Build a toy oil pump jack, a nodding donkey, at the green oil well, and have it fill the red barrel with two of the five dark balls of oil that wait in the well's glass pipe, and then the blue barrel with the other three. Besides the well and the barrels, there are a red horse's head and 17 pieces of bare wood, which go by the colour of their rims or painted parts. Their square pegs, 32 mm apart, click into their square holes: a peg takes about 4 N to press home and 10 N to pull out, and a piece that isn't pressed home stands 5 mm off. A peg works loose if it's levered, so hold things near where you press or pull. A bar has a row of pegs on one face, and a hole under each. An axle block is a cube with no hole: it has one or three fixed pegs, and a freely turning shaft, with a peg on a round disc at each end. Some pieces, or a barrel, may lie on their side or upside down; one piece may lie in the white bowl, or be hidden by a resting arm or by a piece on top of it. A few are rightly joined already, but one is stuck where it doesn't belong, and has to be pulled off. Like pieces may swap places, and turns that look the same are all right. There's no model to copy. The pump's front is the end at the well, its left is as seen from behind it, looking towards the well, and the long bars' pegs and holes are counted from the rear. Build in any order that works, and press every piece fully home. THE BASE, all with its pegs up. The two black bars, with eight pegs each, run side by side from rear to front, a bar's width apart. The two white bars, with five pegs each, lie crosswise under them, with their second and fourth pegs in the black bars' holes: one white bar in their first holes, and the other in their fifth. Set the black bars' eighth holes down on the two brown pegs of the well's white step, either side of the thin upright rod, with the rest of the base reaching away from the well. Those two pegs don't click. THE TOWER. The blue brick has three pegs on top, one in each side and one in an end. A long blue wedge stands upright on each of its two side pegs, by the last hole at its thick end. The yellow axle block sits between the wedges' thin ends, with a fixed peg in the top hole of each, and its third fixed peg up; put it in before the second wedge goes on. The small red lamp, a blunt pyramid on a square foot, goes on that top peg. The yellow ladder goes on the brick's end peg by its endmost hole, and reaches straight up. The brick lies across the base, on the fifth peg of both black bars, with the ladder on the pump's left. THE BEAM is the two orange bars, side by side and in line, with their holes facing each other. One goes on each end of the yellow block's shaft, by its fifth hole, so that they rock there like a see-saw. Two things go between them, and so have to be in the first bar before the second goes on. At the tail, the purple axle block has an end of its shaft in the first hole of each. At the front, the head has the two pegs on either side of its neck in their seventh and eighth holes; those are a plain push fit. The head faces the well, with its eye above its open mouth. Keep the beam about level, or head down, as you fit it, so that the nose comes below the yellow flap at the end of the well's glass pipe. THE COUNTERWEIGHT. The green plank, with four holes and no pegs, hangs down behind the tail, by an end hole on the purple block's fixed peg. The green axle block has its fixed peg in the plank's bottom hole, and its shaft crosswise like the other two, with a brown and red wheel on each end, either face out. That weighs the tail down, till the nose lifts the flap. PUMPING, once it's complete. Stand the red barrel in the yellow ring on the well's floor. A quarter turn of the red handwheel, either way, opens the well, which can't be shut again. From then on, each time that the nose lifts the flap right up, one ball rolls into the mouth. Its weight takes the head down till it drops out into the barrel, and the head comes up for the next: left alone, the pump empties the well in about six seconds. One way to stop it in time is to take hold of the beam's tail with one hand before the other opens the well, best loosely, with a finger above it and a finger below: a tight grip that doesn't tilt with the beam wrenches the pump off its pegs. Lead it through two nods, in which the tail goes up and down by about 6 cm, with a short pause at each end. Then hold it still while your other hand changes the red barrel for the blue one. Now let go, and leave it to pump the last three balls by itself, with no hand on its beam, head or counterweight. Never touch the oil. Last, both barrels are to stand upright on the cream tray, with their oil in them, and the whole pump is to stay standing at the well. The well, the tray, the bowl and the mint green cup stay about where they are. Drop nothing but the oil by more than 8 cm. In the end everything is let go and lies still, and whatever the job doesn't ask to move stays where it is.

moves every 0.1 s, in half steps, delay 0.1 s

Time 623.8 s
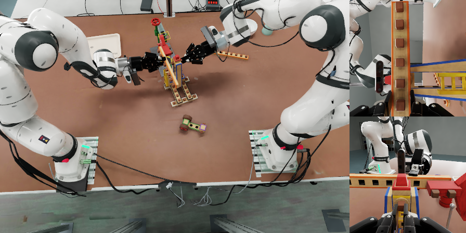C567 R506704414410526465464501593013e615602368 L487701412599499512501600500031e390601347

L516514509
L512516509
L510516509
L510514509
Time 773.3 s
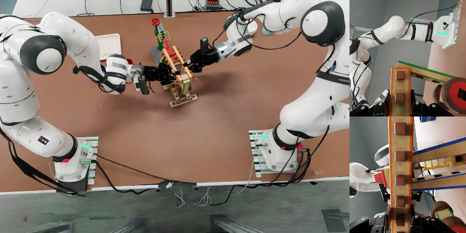C567 R509700400411502455510598483032e620607374 L504698387599492485505598481032e395603347

R486498493 L512498503
R486498493 L512498503
R486498493498496502490 L512498503
R490498493 L508498502
R492498496 L506498502
R494498496 L504498500
R496498498498498502490 L500498500
R500498498 L498498498
R502498498 L496498498
L496498498
L496498498
L496498498
L496498498
L496498498
L496498498
L496498498
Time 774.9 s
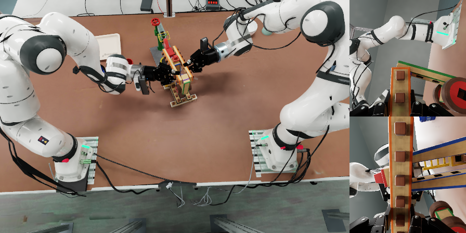C567 R509700400411501455510598483032e620607374 L504698387599492485505598481032e395603347

L496498498
L496500498
L496500500
L496500500
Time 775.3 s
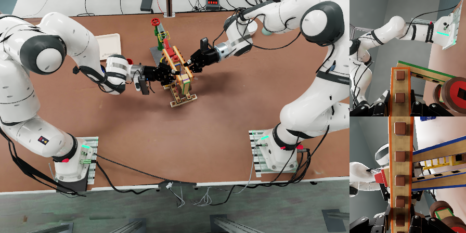C567 R509700400411501454510598482032e620607375 L504698387598491485506598481032e395603347

L496500500
L496500500
L496500500
L496500500
R498500500
R496500500
R492500498 L500500502
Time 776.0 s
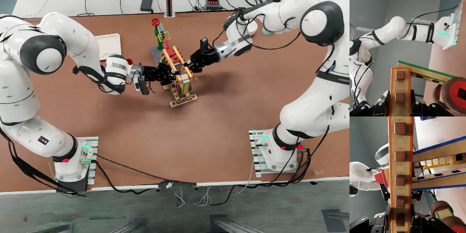C567 R509700400411500454510598482032e620607375 L504698387598491485506598480032e395603347

R490502497 L504502502
R486502495 L508502504
R482502493 L510502505
R480502493500498500490 L514500507
R477502491 L518500507
R475502490 L521500509
R473502488 L523500509
R471502488500498500490 L527500510
R469502486 L531500512
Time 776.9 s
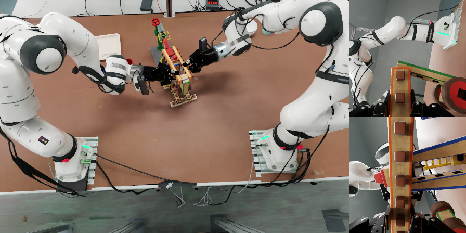C567 R508700400412500453510598482032e619608375 L503698387598491485506598481032e395603347

R465502484 L533500512
R461502484500496500490 L537500514
R461502484 L537500514
R463502484 L539500514
R465502484 L539500514
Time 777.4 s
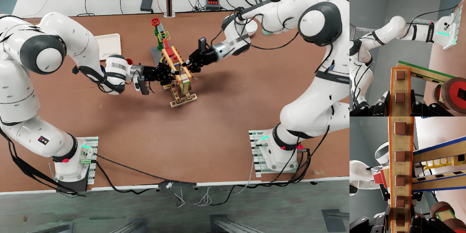C567 R507700400412500452510598482032e619608376 L503698387598491485506598481032e395603347

R465502484 L539500514
R467502484 L535500512
R471502486 L533500512
R479502489 L527500510
R484502491500500500490 L522500507
R488502493 L518500505
R494502496 L514500505
R500502498500502500490 L508500502
R504502500 L504500500
R506502500
R508502500 L502500500
R508502500 L500500500
R508502500
R508502500
R508502500
R508502500
R508502500
R508502500
R508502500
R508502500
R508502500
R508502502
R508502502
R506502504
R506502504
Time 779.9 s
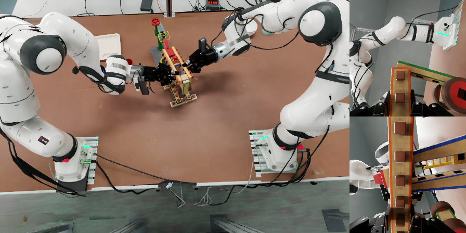C567 R508700399412500452509598482032e619608376 L504698386598491485506598481032e395603347

R506500504
R504500504
R504500504
R504500504500504498514 L496500502
R504500504500504498512 L496500502
R504500504500502498512 L496500502
R502500504500502498508
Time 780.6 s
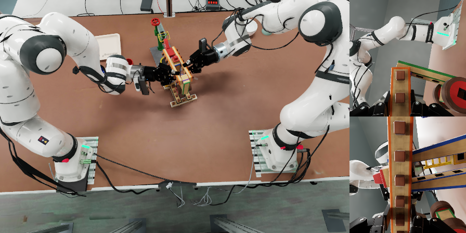C567 R508700399412500453509598482040e619608376 L504698387598491485506598481032e395603347

R496496504
R492494500
R490494497
R490498497
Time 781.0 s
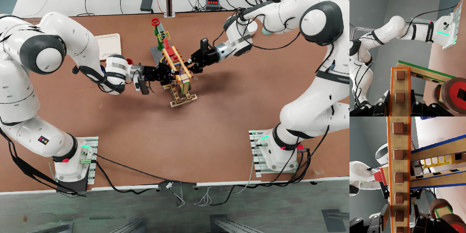C567 R509700400411500453509598481044e620608376 L503698387599491485506598481032e395603347

R492502500
R494504500
R496506502
R504506506
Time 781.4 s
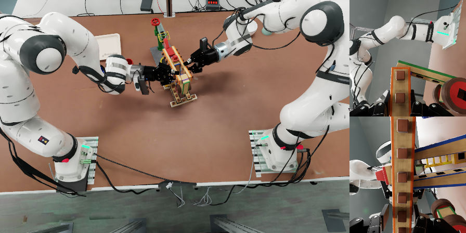C567 R509699400412500453509598482044e620607375 L503698387599491485506598481032e395603347

R509506511
R529506520
R545506527
R558502533502498498500
R568496534
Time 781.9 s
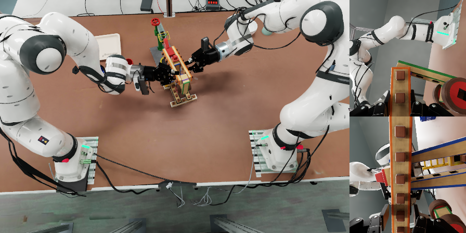C567 R511700402411501455510598482044e621607375 L503698387599491485506598481032e395603347

R556488529509498490507
R543480527515500485507
R517474517524502473517
R499472510530506464511
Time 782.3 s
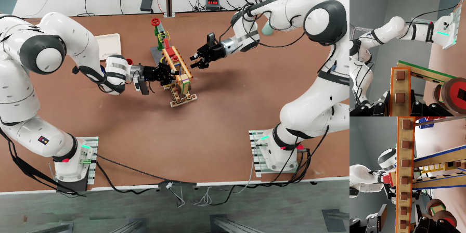C567 R517699408410505457512598486050e622605372 L503698387599491485506598481032e395603347

R488470501535506456520
R480468495537508454511
R478468495537508454519
R480470499535510454511
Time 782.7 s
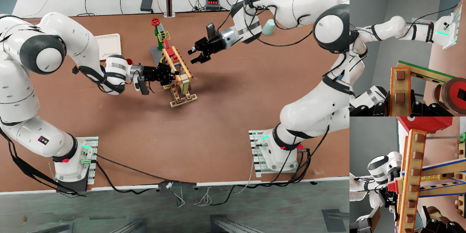C567 R514694411411528464530595501070e620596359 L503698387598491485506598481032e395603347

R484474503535510454519
R486478507535508454511
R485480511533506456510
R485482513533506456500
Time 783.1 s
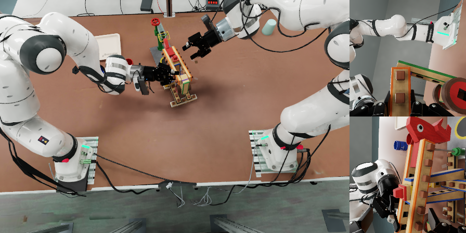C567 R509689411418553477551585515089e618589343 L503698387598491485506598481032e395603347

R483488517533506456500
R477494521533506456500
R473500522533504458500
R469506524531504458500
